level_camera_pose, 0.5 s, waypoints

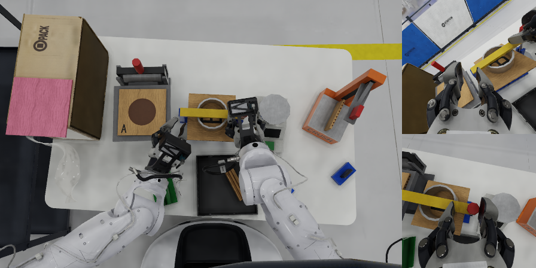R 106 805 196, -14 57 81, 99 0 16, 50. L -58 769 158, 36 16 92, 82 41 -40, 28. Camera 983, 0 99 17, 100 0 0
R526701299486557581599500516050 L486692290536516592582541460028

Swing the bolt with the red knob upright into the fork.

R526701299486557581599500517050 L470691282534492594572566480028
